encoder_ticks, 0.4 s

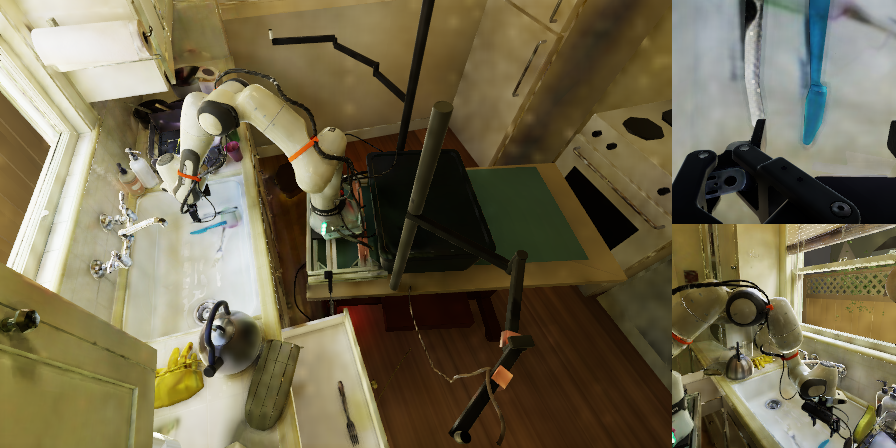R joints -22 50 7 -106 -12 158 -29, 591 -149 114, 0 0 -100, -38 93 0, 88. Camera -10 757 1273, -3 -58 -81, -100 4 0
1801,2620,2128,837,1913,3842,1722,88

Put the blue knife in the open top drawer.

1802,2623,2130,836,1907,3839,1730,88
